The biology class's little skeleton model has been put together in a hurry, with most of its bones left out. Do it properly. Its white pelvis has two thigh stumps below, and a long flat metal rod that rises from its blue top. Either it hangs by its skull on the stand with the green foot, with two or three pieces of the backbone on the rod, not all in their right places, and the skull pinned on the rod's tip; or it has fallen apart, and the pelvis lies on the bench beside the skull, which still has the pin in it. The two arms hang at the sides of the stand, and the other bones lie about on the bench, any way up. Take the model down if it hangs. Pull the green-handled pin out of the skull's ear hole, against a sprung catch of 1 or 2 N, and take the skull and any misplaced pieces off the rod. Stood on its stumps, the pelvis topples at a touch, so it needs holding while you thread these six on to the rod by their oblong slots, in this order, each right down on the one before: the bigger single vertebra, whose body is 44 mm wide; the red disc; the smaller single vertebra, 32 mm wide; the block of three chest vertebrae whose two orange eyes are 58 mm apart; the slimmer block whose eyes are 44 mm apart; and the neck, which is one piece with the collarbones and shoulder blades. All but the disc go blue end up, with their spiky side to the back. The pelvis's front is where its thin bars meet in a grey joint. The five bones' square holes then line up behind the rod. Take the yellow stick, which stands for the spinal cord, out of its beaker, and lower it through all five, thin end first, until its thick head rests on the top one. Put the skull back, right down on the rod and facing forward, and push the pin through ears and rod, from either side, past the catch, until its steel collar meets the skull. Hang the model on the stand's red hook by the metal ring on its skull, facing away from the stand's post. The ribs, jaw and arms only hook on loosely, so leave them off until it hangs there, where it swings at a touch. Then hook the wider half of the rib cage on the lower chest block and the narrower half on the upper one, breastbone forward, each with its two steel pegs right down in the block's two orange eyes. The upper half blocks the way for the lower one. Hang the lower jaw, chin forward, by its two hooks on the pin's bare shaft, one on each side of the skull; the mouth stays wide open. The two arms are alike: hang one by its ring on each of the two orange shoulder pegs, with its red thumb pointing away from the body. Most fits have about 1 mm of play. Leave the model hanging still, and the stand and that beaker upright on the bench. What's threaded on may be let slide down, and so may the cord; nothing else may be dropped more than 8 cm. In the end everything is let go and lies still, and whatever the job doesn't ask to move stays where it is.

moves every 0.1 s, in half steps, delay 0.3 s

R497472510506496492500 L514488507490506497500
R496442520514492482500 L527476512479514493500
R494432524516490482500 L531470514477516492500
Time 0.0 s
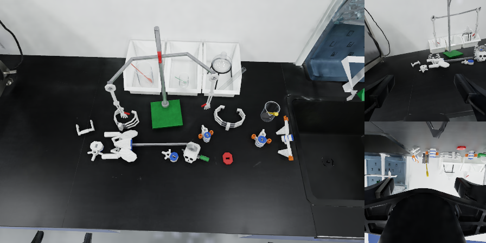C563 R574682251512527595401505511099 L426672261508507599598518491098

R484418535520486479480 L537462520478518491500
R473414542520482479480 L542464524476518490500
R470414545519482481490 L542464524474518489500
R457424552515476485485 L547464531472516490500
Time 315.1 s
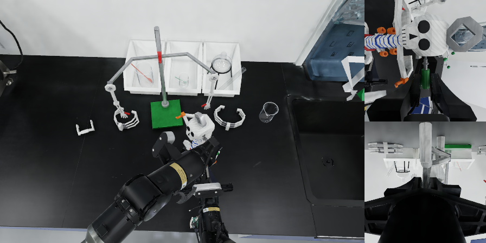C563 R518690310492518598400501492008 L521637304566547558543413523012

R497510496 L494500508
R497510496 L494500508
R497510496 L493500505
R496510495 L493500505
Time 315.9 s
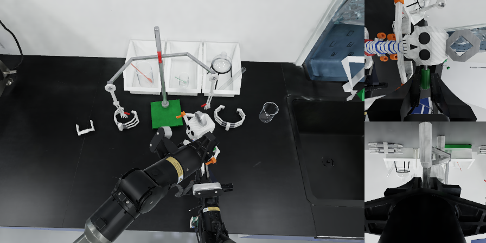C563 R518690310492518598400501492008 L520637306566547558543412522012

R496510495
R496510495
R496510495
R496510495
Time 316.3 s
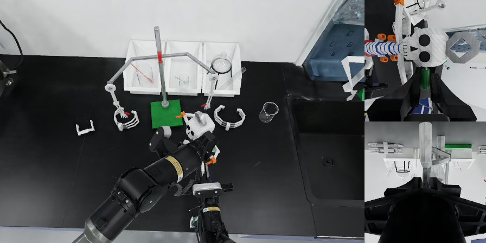C563 R518690310492517598400501492008 L520637307566547558543412522012

R496510495
R497510496
R497510496
R497510496 L498500499500500500524
R496510495 L500500500500500500524
R496510495 L501500498500502500518
R497510496 L504498497
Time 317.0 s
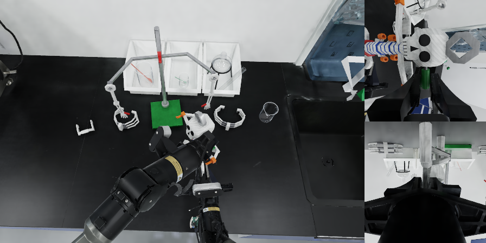C563 R518690310492517598400501492008 L520637307566547558543412523015

R497510496 L504498497
R497510496
R496510495
R497510496
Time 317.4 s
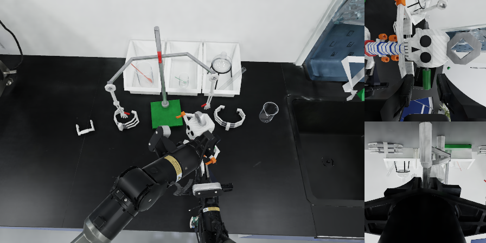C563 R518690310492517598400501492008 L519638307566548558543413523035

R497510496
R496510495
R496510495
R497510496
R497510496
R496510495
R497510496
R497510496
R497510496
R496510495
R496510495
R497510496
R497506496 L482486482
R497504496 L464474465
R497502496 L442470474513496505500
R497500496 L428472491525492509500
R497502496 L425484515535490514506
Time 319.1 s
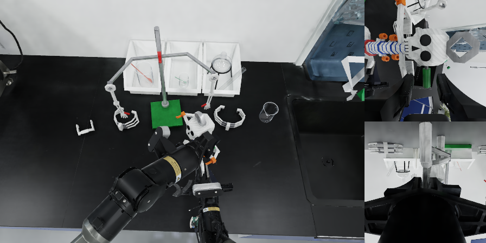C563 R518690310492517598400501492008 L518636306567547558543412522035

R497502496 L427492532543490518506
R497502496 L434496535546492520507
R497500496 L439496534548492521505
R497502496 L447494528548494521506
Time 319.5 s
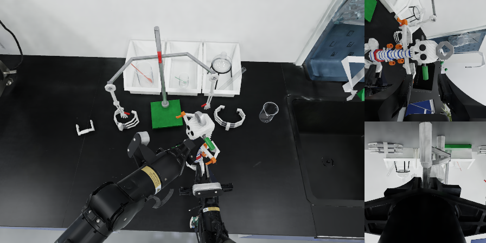C563 R518690310492517598400501492008 L507631303564541565544411513039

R497502496 L452492527547496522500
R497502496 L459494522549500523506
R497502496 L463494519548502525500
R497502496 L472496515548504525506
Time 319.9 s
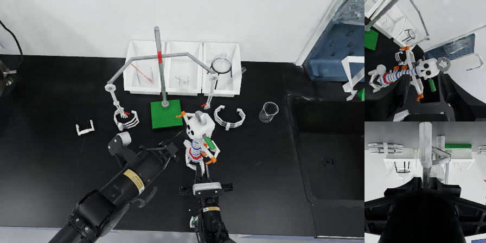C563 R518690310492518598400501492008 L497630308558529576552415493047

R497502496 L477494513548506525505
R497502496 L485496510548508525507
R496502498 L494498508544510523505
R496502498 L503500506543512525507
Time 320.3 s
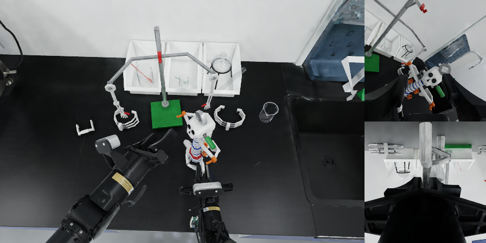C563 R518690310492518598400500492008 L490628310556515582561426472055

R496502498 L509502505543514525505
R496502498 L518508505543516525500
L525518509541518526500
L531530510536520526500
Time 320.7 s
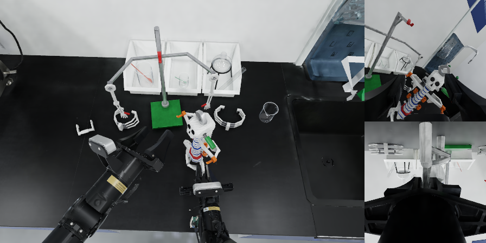C563 R518690310492519598400500492008 L488626311559500581566443452064

L534534509534520525500
L537538506534522522500
L538542504534524522500
L537544503528524519500
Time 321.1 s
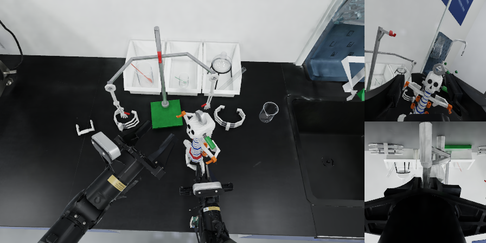C563 R518690310492519598400501492008 L491624311568488572566466433065

L534540504524522515500
L529532506519518512500
L518522509511510506500
L513518514505504503500
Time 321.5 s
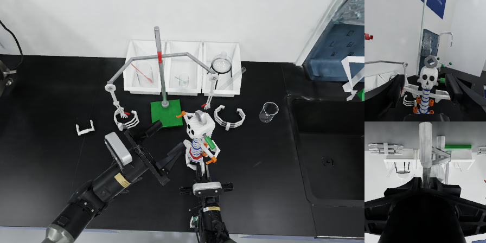C563 R518690310492519598400501492008 L497628310579483559557489419065

L513516518502502501500
L515518519499502502500
L518518518499502502500
L518518518499504502500
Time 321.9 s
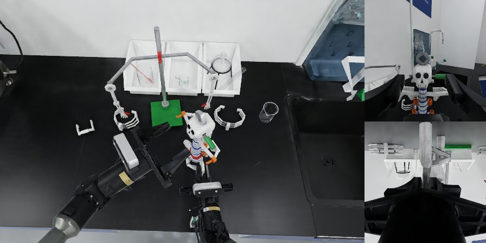C563 R518690310492519598400501492008 L500630309585482550551499414065

L514516516
L509514514
L504514514
L501512514495498497500
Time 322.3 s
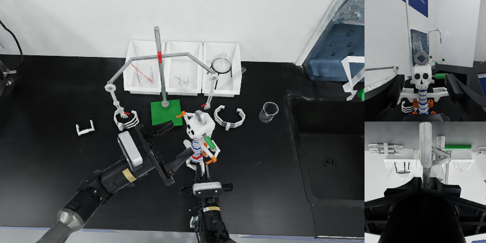C563 R518690310492519598400501492008 L502631310586481547549502413065

L501512514495496497500
L501512514494496499500
L501508514495496497500
L501504512495496497500
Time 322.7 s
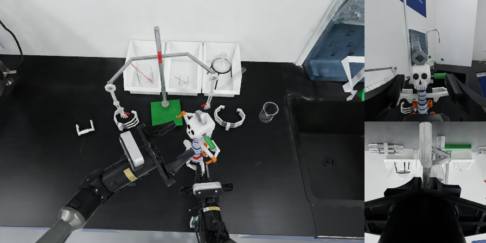C563 R518690310492519598400501492008 L503632310587481546547504412065

L500504509
L498502504
hold
hold
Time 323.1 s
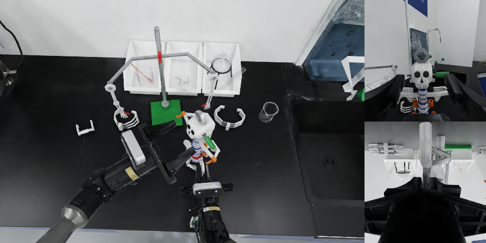C563 R518690310492519598400501492008 L503633311586482547548502412065

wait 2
L516494513
L526490523
L533490528498500499500
L525494522
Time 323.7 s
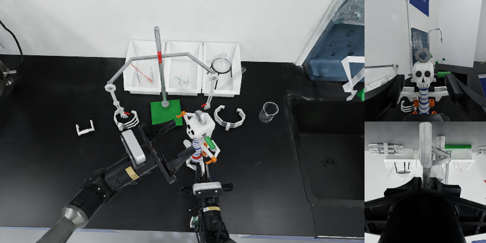C563 R518690310492519598400501492008 L503633312586482548549501413065

L521494516
L519492512
L517490511
L516490508
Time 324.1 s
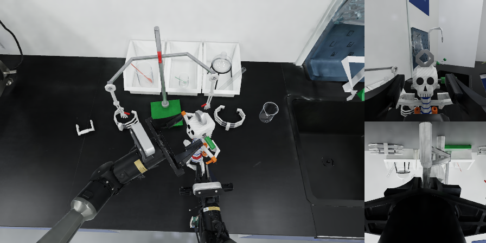C563 R518690310492519598400501492008 L508632316586482548549502413065

L516490508
L511490506
L509490505
L509488505
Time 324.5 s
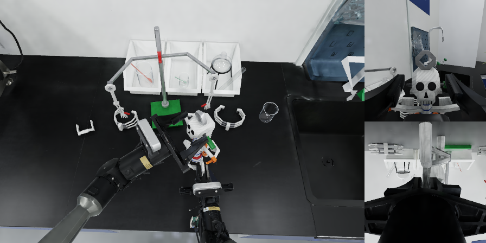C563 R518690310492519598400501492008 L511632318586483548549501413065

L507488504
L504490500
L501492498
L499490497500502500460
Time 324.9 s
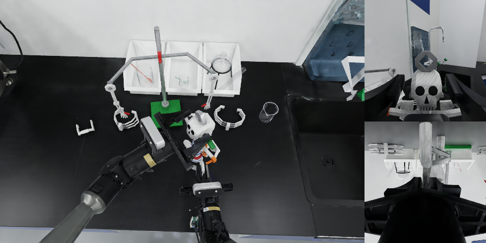C563 R518690310492519598400501492008 L513632319586483548549501413065

L499490497500502500460
L499490497501500498460
L498492499501500498460
L498494499500500500460
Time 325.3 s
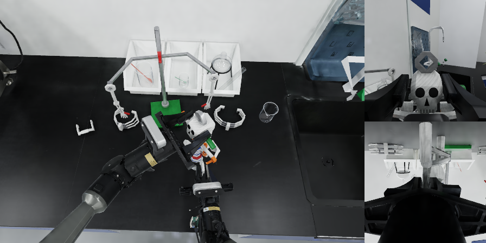C563 R518690310492519598400501492008 L514632319586483548549500413048

L498494499500500500460
L498494499
L498494499
L498494499
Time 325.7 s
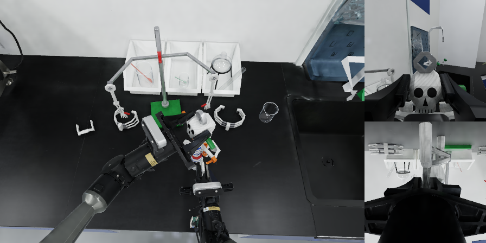C563 R518690310492519598400501492008 L514632319586483548549500413046

L498494499
L497496501
L498496499
L498496499
L498496499
L498496499
L499496497
L501496498
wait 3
R500500500500500500522
R500500500500500500522
R500494500501500503516
R500462509512504511500
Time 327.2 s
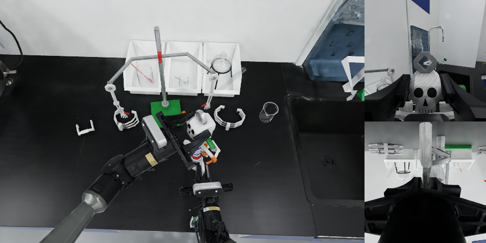C563 R518691310492519598400501492011 L514632319586484548549500413046

R501456512515504510500
R501458512513504509500
R500464509511504510500
R499476506507502508500
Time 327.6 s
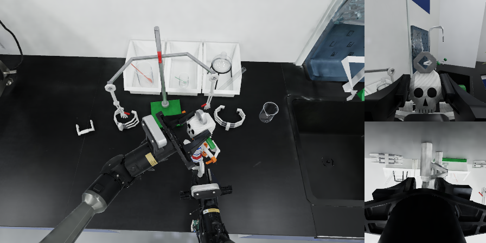C563 R518696308491526596401505489029 L514632319586484548549500413046

R501488503
hold
hold
hold
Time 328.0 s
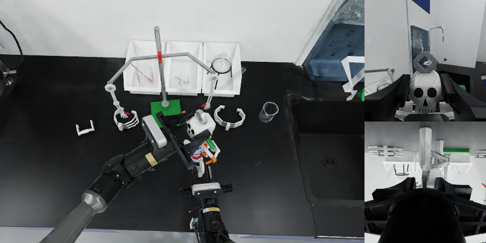C563 R517691309491521597400502491029 L514632319586484548549500413046

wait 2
R503496472
R507492445
R511490422497500501500
R516492414496498500500
R515498438
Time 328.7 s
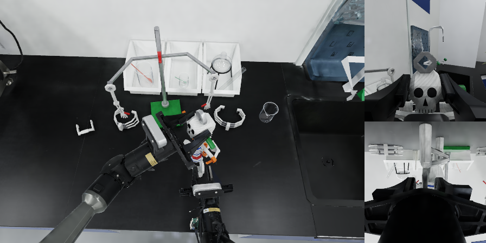C563 R518690308492519598400501491029 L514632319586484548549500413046

R533492450490496506511 L498492499
R549488454485494512511 L499484497
R557488451481490515506 L501478498
R559492452478488516511 L499470497
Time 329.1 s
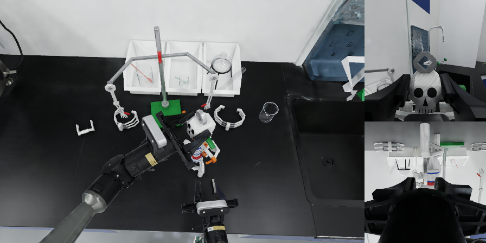C563 R520685296490519598400498490031 L514632319586484548549500413046

R557496451478486516511 L497464496504498497490
R557500451476484515506 L498458495505498498490
R554502449477484508511 L495448497509492496490
R553502447478484502510 L490440502511488492490
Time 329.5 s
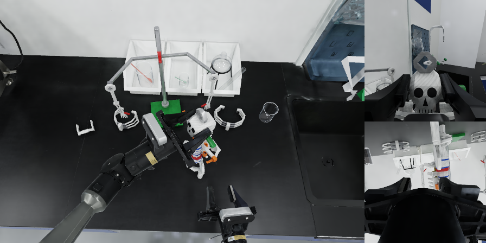C563 R530677289485523596402484489046 L514631320586485549549498413046

R551504446479486498505 L490438502514484491490
R532518460480490494500 L494450499513488493490
R531520467480494487500 L491454500510486494490
R542512468482498484500 L490458502511484492490
